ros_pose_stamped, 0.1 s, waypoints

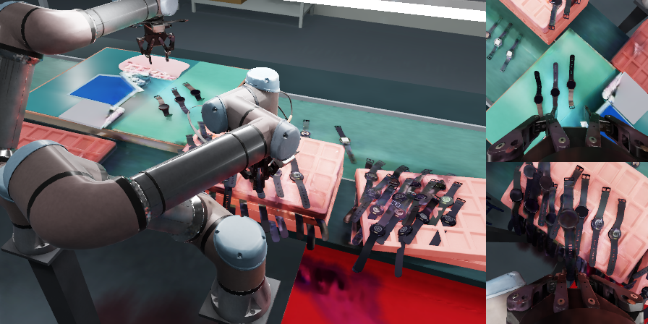R 227 -274 206, -1 1 -100, 56 -83 -1, 18. L 736 298 259, 0 0 -100, -67 75 0, 60. Camera -601 -525 940, 75 27 -61, 34 -94 0
right_pose: {position: {x: 0.2266, y: -0.2738, z: 0.2058}, orientation: {x: -0.956, y: -0.292, z: 0.003, w: 0.004}}
right_gripper: {position: 0.0185}
left_pose: {position: {x: 0.7360, y: 0.2984, z: 0.2587}, orientation: {x: -0.356, y: 0.934, z: -0.001, w: 0.001}}
left_gripper: {position: 0.0598}

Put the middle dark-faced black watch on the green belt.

right_pose: {position: {x: 0.2733, y: -0.3076, z: 0.2047}, orientation: {x: -0.956, y: -0.292, z: 0.002, w: 0.004}}
right_gripper: {position: 0.0001}
left_pose: {position: {x: 0.7360, y: 0.2985, z: 0.2593}, orientation: {x: -0.356, y: 0.934, z: -0.004, w: 0.000}}
left_gripper: {position: 0.0604}
